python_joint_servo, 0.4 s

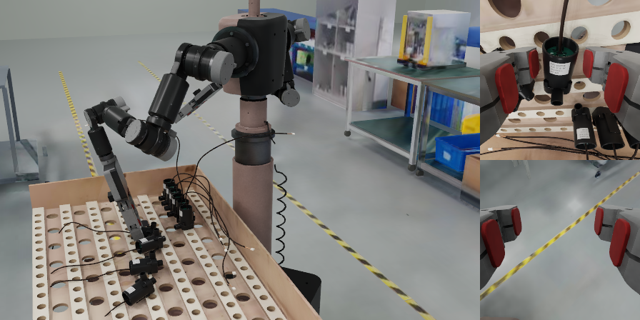R joints -103 88 -120 131 -26 -74 -158, 537 -405 193, 76 1 -65, 2 -100 1, 106. L joints -98 -54 121 -105 -50 100 -71, 232 449 42, -26 -13 -96, 56 -83 -3, 67. Torso joints 79. Base. Camera -729 1817 896, 37 -86 -34, -92 -40 0
right.servo_j([-1.801, 1.531, -2.101, 2.294, -0.455, -1.289, -2.754])
right.gripper.move(0.106)
left.servo_j([-1.719, -0.937, 2.113, -1.830, -0.877, 1.740, -1.241])
left.gripper.move(0.067)
torso.move(0.079)
base.move(0.000, 0.000, 0.000)

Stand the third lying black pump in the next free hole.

left.servo_j([-1.714, -0.945, 2.130, -1.835, -0.858, 1.738, -1.246])
left.gripper.move(0.065)
